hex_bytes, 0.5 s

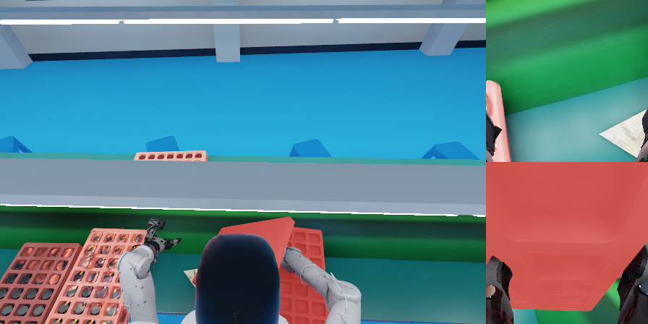R 15 1050 529, -82 -45 34, 39 -1 92, 96. L -368 1067 529, 22 58 78, 96 2 -29, 121. Camera 1315, -1 73 68, 100 1 0

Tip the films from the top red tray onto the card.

81D7F684E81D78A8018AF800800800800800800000
